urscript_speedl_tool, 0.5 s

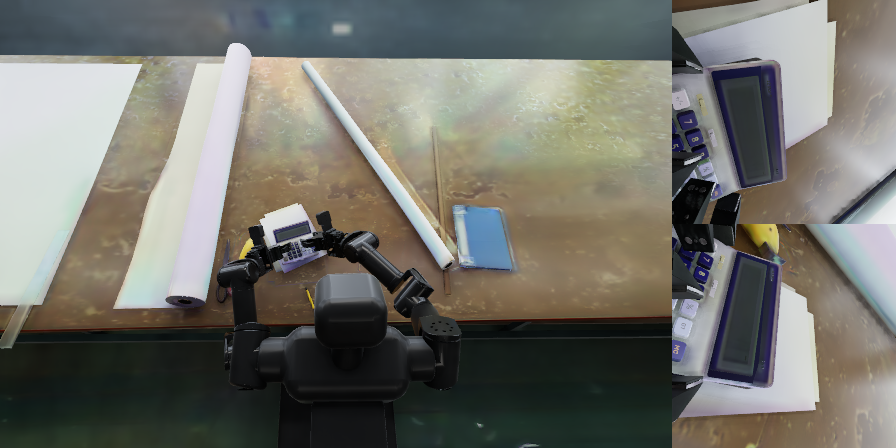R -96 1300 694, -63 63 45, 74 31 60, 63. L -198 1296 654, 35 66 67, 90 -44 -4, 62. Camera 1358, 1 86 51, 100 -2 0

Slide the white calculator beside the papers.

speedl(in_tool([0.007, 0.070, -0.025, -0.01, 0.01, 0.00]), a=5) # right
rq_move(111) # right
speedl(in_tool([0.010, 0.053, 0.051, -0.01, -0.01, 0.02]), a=5) # left
rq_move(112) # left
